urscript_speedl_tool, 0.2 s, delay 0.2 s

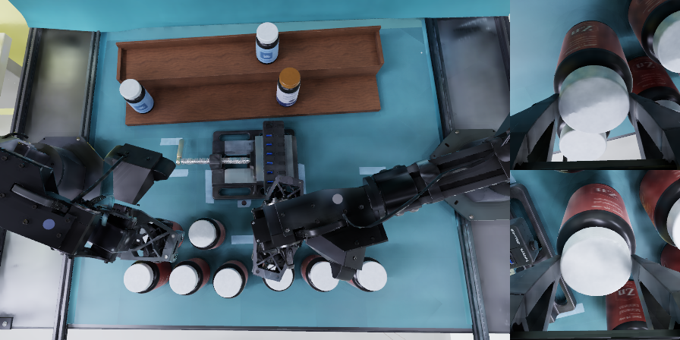R 25 540 17, 2 100 1, -25 1 -97, 49. L -197 523 5, 1 100 -1, 96 -1 -29, 48. Camera 676, -3 97 22, 100 3 0

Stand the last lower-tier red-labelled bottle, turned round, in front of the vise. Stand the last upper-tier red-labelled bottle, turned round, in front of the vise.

speedl(in_tool([0.002, -0.004, 0.033, 0.01, 0.00, -0.25]), a=5) # right
rq_move(129) # right
speedl(in_tool([0.003, 0.000, 0.034, 0.02, -0.01, -0.26]), a=5) # left
rq_move(130) # left
